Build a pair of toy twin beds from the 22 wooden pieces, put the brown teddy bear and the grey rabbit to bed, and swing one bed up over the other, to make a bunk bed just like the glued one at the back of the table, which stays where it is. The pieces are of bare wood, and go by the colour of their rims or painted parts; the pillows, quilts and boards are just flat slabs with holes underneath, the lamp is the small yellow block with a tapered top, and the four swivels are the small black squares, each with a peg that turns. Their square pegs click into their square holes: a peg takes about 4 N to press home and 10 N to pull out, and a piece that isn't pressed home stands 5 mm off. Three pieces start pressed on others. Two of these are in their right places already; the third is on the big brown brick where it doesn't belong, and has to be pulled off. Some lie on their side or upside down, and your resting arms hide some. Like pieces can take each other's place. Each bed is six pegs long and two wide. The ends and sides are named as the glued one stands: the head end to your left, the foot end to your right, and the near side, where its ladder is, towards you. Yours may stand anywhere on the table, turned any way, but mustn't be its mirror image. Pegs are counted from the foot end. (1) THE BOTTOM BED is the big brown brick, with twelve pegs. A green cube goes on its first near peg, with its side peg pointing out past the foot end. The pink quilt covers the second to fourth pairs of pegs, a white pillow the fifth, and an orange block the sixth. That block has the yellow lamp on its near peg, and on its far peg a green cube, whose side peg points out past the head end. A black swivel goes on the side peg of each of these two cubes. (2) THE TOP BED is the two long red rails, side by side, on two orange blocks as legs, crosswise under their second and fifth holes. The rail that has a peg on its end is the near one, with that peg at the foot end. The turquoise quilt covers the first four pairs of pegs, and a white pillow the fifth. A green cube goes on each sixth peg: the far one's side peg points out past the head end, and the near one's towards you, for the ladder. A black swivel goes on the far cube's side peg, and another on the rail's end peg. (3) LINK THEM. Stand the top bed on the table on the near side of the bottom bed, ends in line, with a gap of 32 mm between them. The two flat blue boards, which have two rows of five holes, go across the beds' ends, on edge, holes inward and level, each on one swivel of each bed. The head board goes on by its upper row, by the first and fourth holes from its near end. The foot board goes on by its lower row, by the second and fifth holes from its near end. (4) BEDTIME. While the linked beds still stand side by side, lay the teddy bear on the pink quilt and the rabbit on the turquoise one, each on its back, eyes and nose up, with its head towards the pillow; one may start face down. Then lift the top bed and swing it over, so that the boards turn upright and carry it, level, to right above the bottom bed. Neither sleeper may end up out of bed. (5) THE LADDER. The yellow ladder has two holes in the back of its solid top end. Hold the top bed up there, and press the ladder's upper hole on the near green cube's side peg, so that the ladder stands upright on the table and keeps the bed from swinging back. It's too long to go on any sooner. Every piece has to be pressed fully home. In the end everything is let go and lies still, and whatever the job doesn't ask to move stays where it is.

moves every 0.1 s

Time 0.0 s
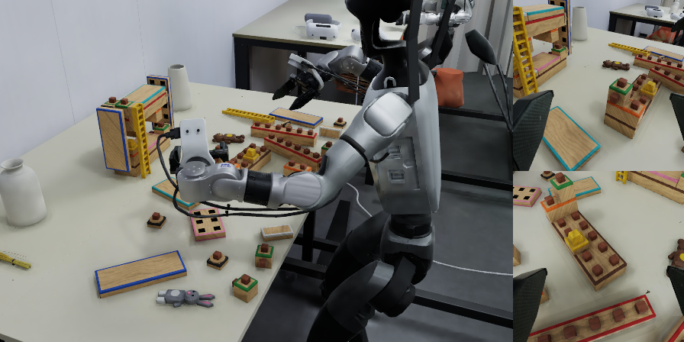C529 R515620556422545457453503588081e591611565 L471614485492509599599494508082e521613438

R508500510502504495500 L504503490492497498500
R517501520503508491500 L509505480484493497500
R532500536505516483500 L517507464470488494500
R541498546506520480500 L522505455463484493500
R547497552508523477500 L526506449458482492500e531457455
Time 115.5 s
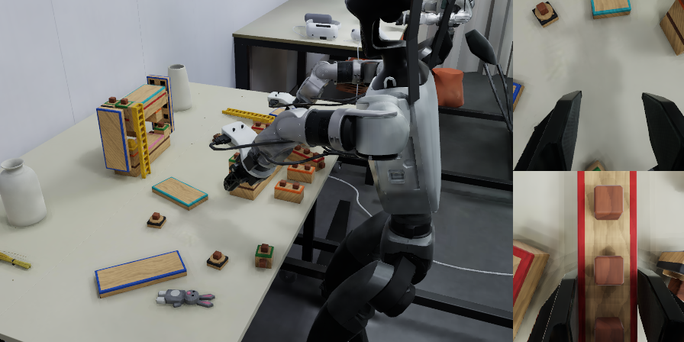C529 R517654580455588518535499594031e578602569 L489627464456576548575501566042e545575418

R506451500498484503490 L500504495500497499500
R507444488497472504490e512469505 L501504495
R507445476496464504490e512470502 L501503496
R508451463498456503490 L501502498
R509456456500453503490 L500501499
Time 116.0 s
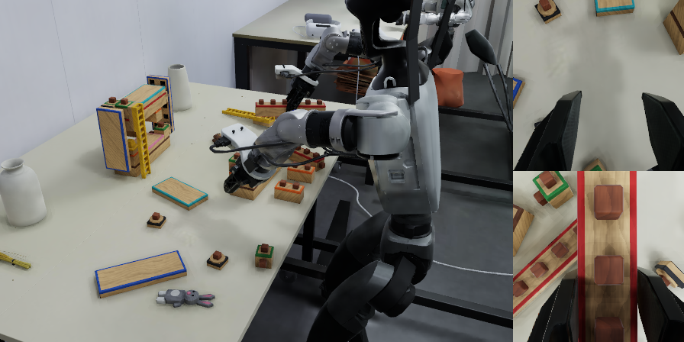C529 R519632571449585488486506599031e581589571 L489628463456576547573501568042e545575418

R507472438500450502490 L500501499
R506482431501450502490
R503497424503453501490
R501507423504457501490
R499518425505464501490
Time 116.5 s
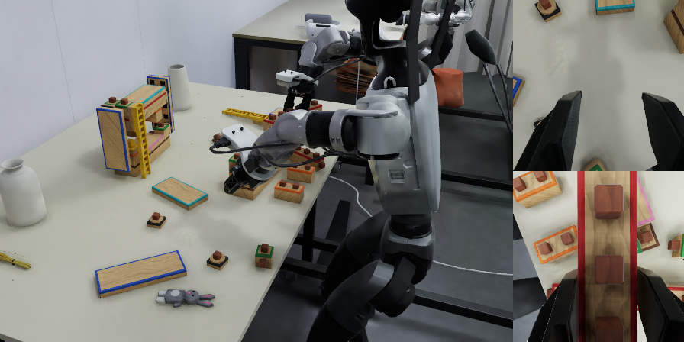C529 R520627537468584456423504564031e573589570 L489628463456577547573501568042e545575418

R497524431507470501490
R494532438507477501490
R491537446507482502490
R492532467505490502490
R491523485504496503490
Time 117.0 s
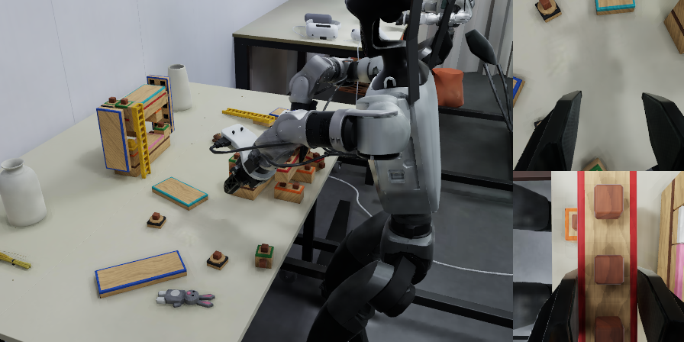C529 R519641511484587453406502535031e554600562 L489628463456576547573501568042e545575418

R492511498502500503490
R494504497
R495499500
R495498500
R496498500
R496498500
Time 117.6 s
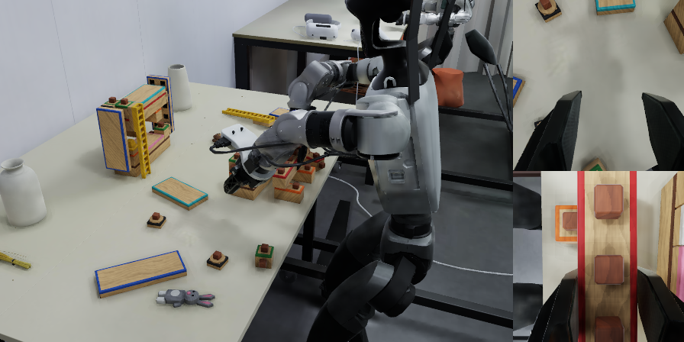C529 R518643511483587454406500535031e553601561 L489628463456576547573501568042e545575418

R496498500
R497498500
R498499499
hold
hold
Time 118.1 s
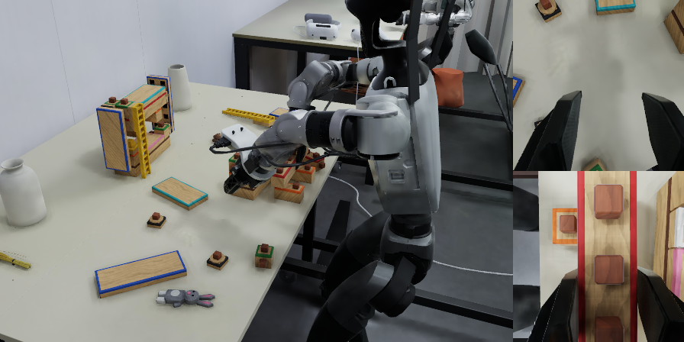C529 R518643510482587454406499535031e553601561 L489628463456576547573501568042e545575418

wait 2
R499501500
R499503500
R498505500
R499506500500498500490
R500504500
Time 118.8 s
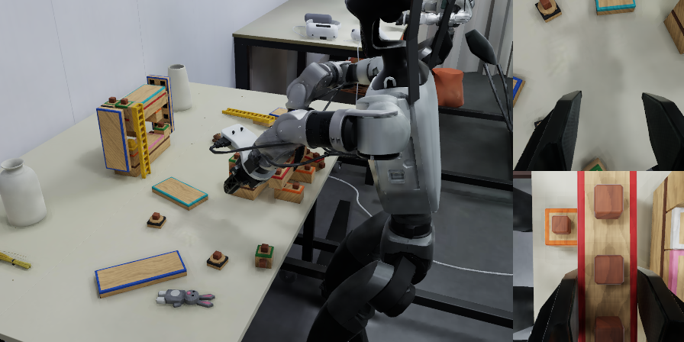C529 R517644510481587454406498535031e553601561 L489628463456576547573501568042e545575418

R501502500
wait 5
R501501501
hold
R501502500
R502502499
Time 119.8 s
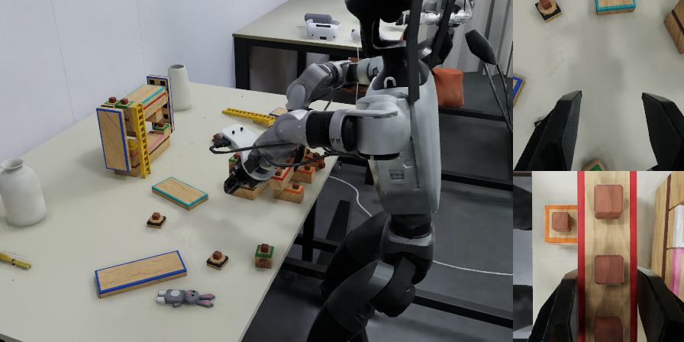C529 R517644511482587454406498534031e553601561 L489628463456576547573501568042e545575418

R501503499
R501504499
R501504500
R501504499
R501504500
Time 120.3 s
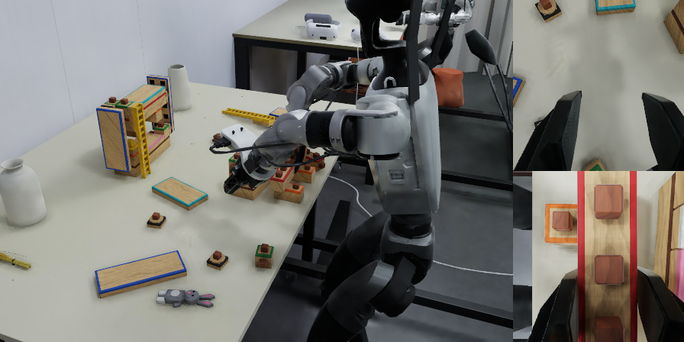C529 R517645511482587454406498534031e554602561 L489628463456576547573501568042e545575418

R501503500
hold
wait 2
R503508501501501498490
R505514504501502496490
R506514505502502495490
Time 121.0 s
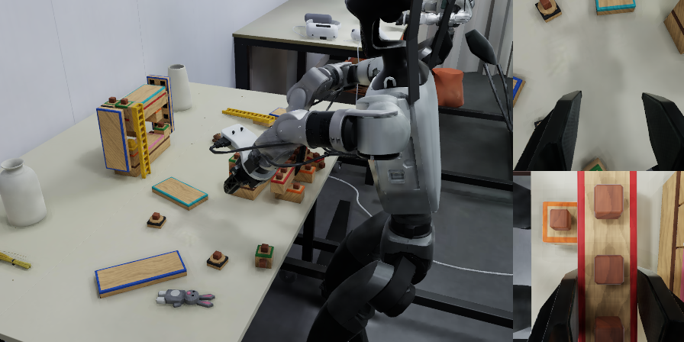C529 R517647511483587453406499534031e554602561 L489628463456576547573501568042e545575418

R508515506503502494490
R508513506503502495490
R508511505502501496490
R507510504502501496490
R507510505502502496490
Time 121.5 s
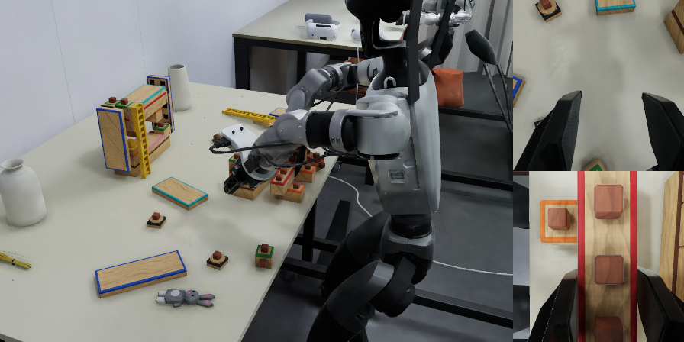C529 R517648511483587454406500534031e554603561 L489628463456576547573501568042e545575418

R503504501501501499490
R498498498499499502490
R498500499500500501514
R499501499500500501510
R499501499500500500509
hold
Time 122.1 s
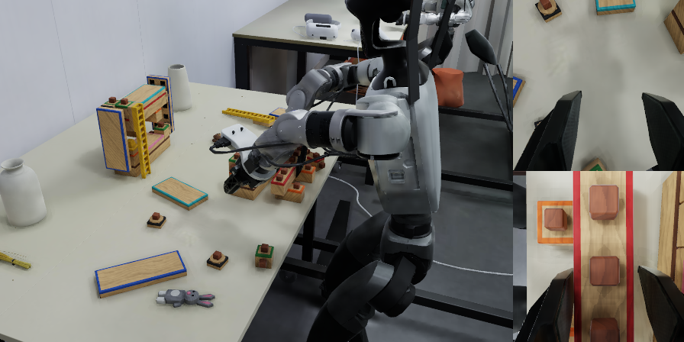C529 R517648511482587454406499534040e554603561 L489628463456576547573501568042e545575418

hold
hold
R501491502
R502482504
R503476504
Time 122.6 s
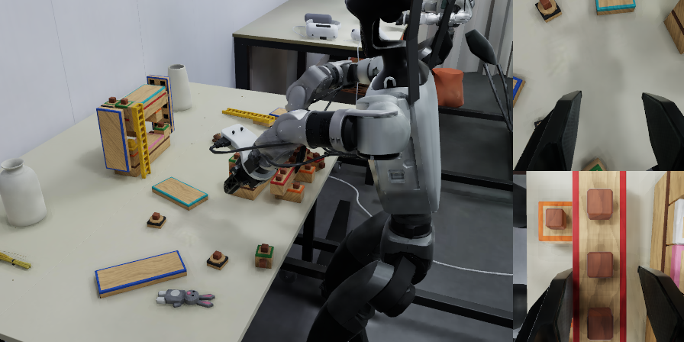C529 R516644512481587454406497534040e554601562 L489628463456576547573501568042e545575418

R504475503
R504484502
R503493501
R503499500
R502499501
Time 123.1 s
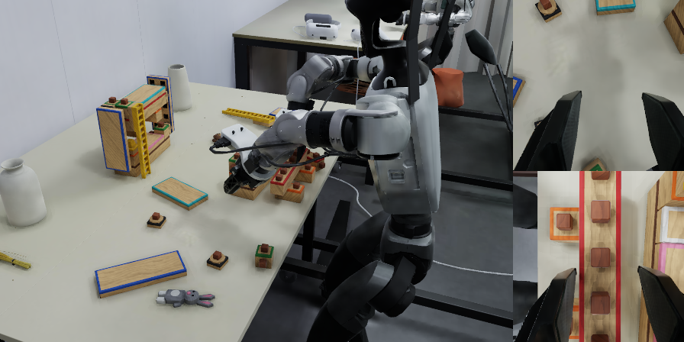C529 R517639512481587454406498534040e554598562 L489628463456576547573501568042e545575418

hold
hold
hold
hold
hold
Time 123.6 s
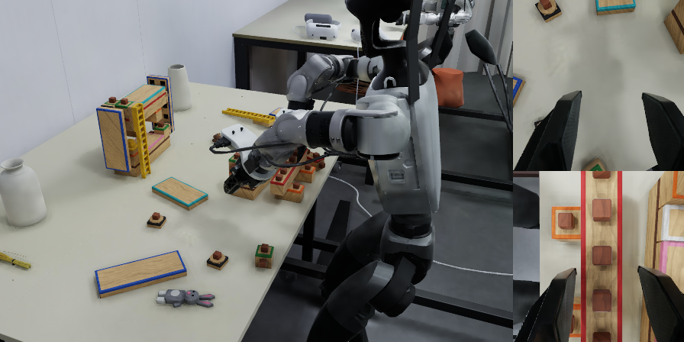C529 R517639513482587454406499534040e554597563 L489628463456576547573501568042e545575418

hold
R500492512503504498500
R500484524506507496500
R503479548512514493516
R506480566516519490516
R509495576516524488509
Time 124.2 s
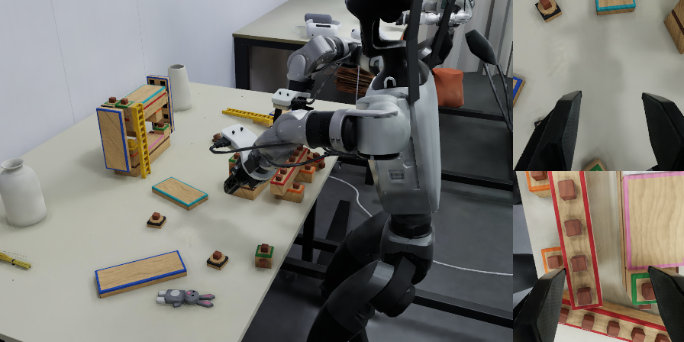C529 R518631531482594471413499549055e558588566 L489628463456576547573501568042e545575418

R512511578515527487500
R510521564512523490500
R507522548509517494500
R504515526505509497500
R501507514503504500500
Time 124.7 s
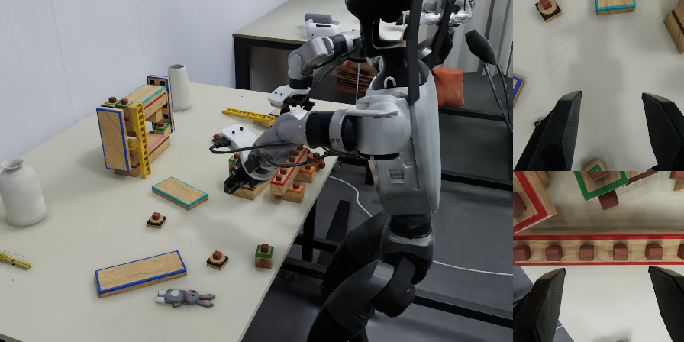C529 R522638552489599487429501571056e564585569 L489628463456576547573501568042e545575418

R498502506
R498502505
R498501504
R499501504
R500502503
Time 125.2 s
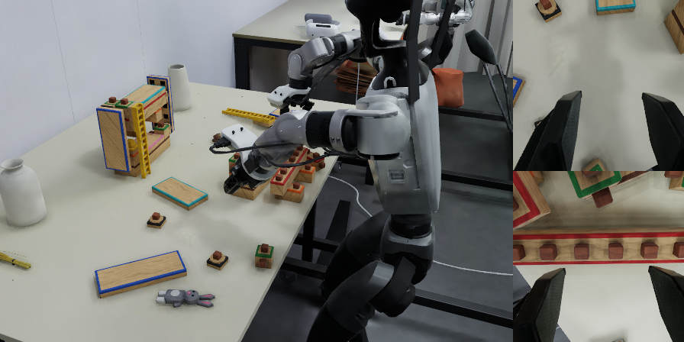C529 R522638553488599488429500571056e565585569 L489628463456576547573501568042e545575418

R500501502
hold
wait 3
R501506498
R502512496
R503520494
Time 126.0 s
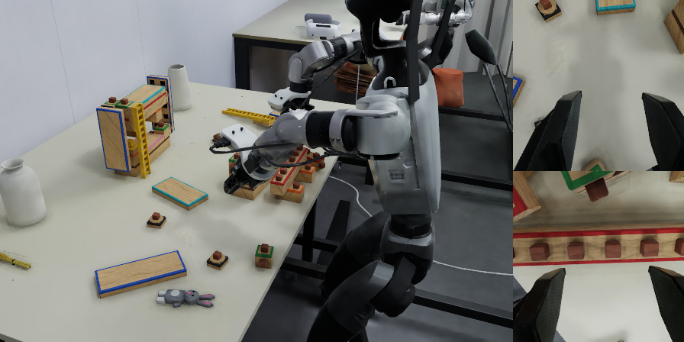C529 R522641554488599490430499572056e565587569 L489628463456576547573501568042e545575418

R502523492
R500519494
R498514494
R498507497
R499505497
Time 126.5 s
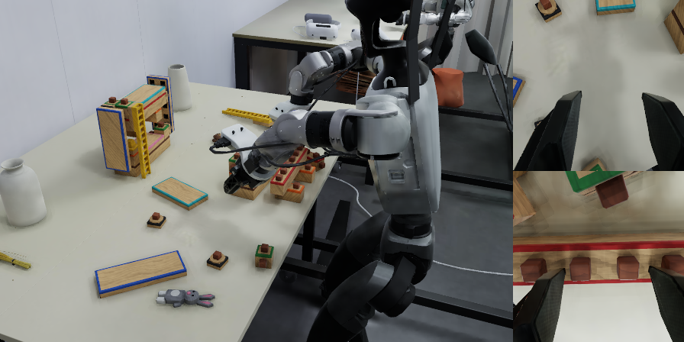C529 R523648552488599489430499571056e565592569 L489628463456576547573501568042e545575418

R500502497
R501502497
R501501497500499500460
R500500497500499500460
R500500497500499500460
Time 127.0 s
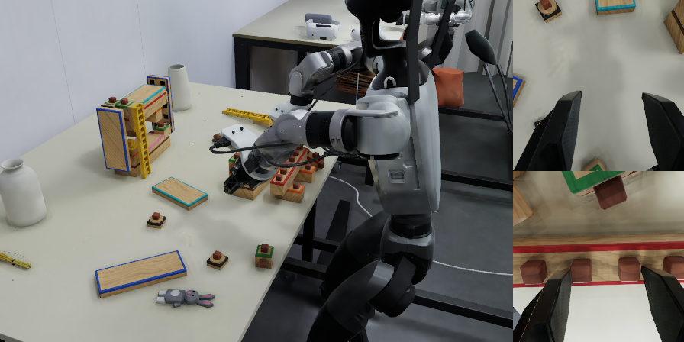C529 R523648552487599490430498571045e565592569 L489628463456576547573501568042e545575418

R500500498500499499460
R500501498499499499460
R501494498
R500488500
R503468503499496502490
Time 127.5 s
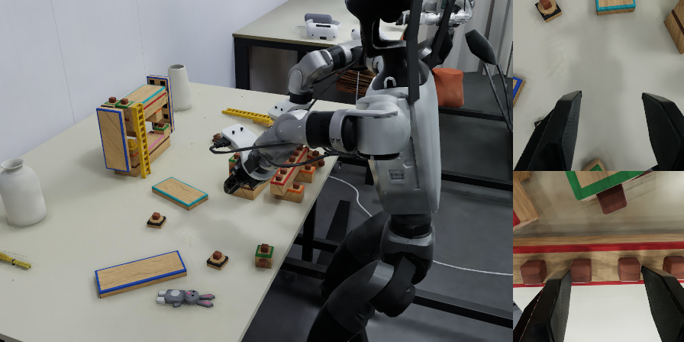C529 R522646552487599489429499570045e566589569 L489628463456576547573501568042e545575418

R505453506498492504490
R508438503495480507490
R509432499493469510490
R511435490494459511490
R512441481494452510490
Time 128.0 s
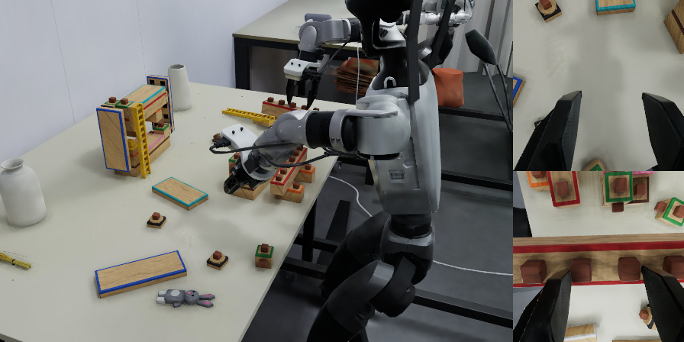C529 R526618551482595474408493539045e577576570 L489628463456576547573501568042e545575418

R509453475497450510490
R508463473499449509490
R508480467502449507490
R507492464504449506490
R506508460508450504490
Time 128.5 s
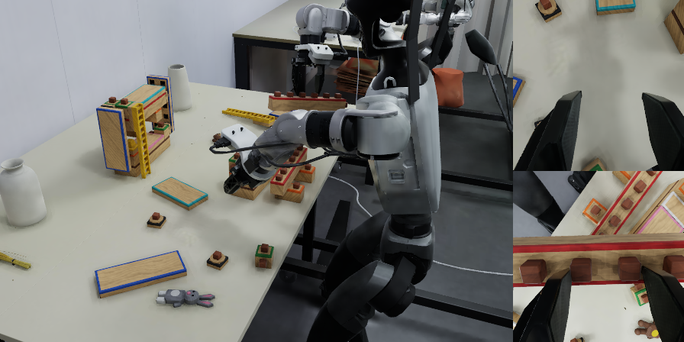C529 R530608535498593464408484463045e571576568 L489628463456576547573501568042e545575418

R505519458510451504490e462500492
R502534456513453502490e452501485
R499546457515456500490
R496554460514464499490
R492555466513471501490
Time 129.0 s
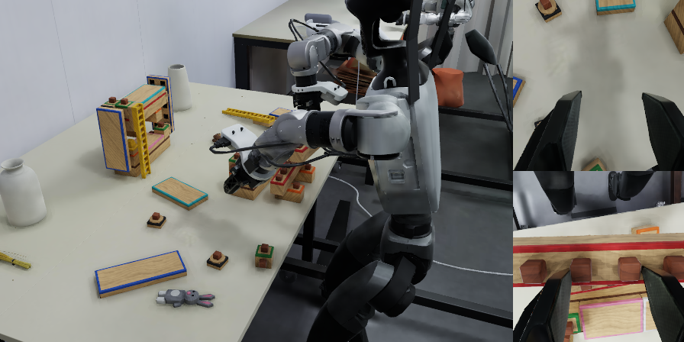C529 R531625513515598486456494410045e550579560 L489628463456576547573501568042e545575418

R491542482509485502490
R492530492505493502490e485500483
R494514502503500502490e496492494
R497506502
R500502501
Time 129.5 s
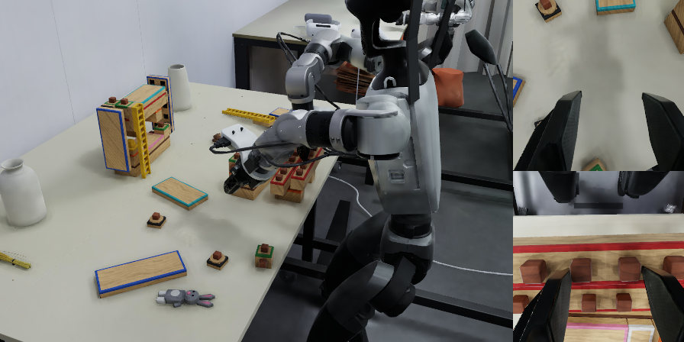C529 R530635509514599493465499406045e543581553 L489628463456576547573501568042e545575418

hold
hold
hold
R498501501
R497502501
R494504501
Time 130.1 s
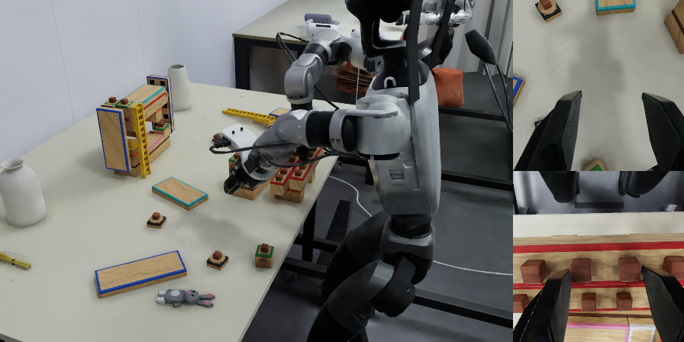C529 R529635509514599494465499406045e543581553 L489628463456576547573501568042e545575418

R492506502500501500490
R493505502e498494497
R494504502e499491497
R497502502
R501502501
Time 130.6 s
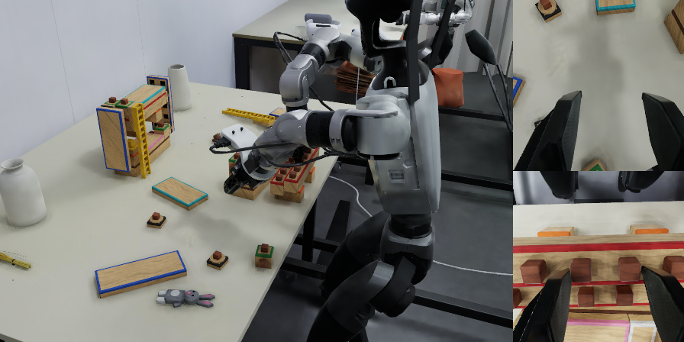C529 R526637510514599494464499407045e542580552 L489628463456576547573501568042e545575418

hold
hold
hold
R500500499
R500501499
R500502499
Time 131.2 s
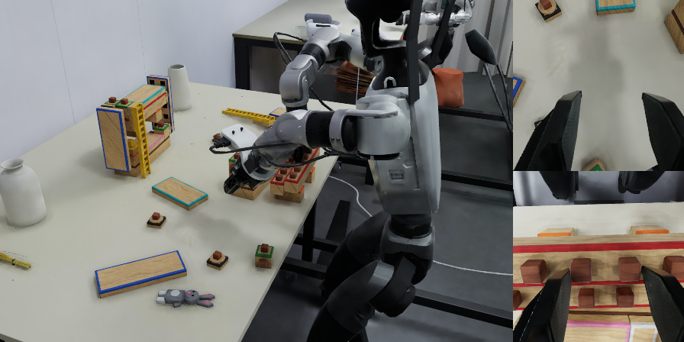C529 R526637510514599494464499407045e542580552 L489628463456576547573501568042e545575418

R500503500
R500504500
R499505500
R499504500
R500504500e499497498
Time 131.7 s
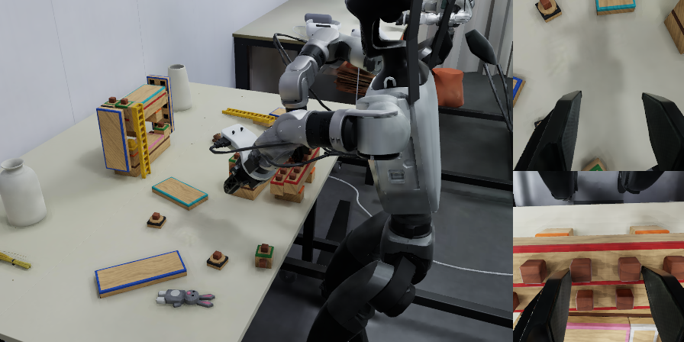C529 R526638509514599493464499407045e542580552 L489628463456576547573501568042e545575418

R501503500e500497499
hold
hold
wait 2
R501506501500501499490
R502511502
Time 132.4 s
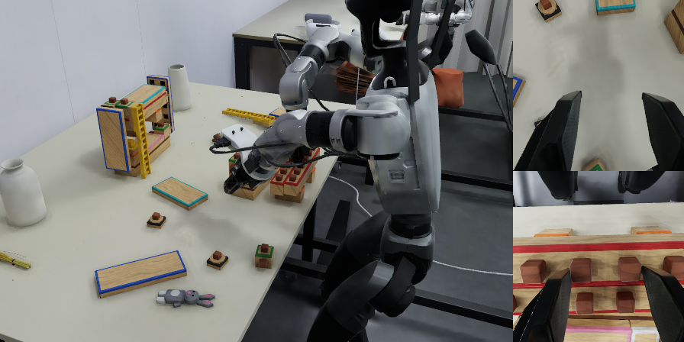C529 R526639509514599493464499407045e542580551 L489628463456576547573501568042e545575418

R502511503501501498490
R503511503
R503509503
R502506504
R502506504
R502506503
R500503502
R498500500500500501490
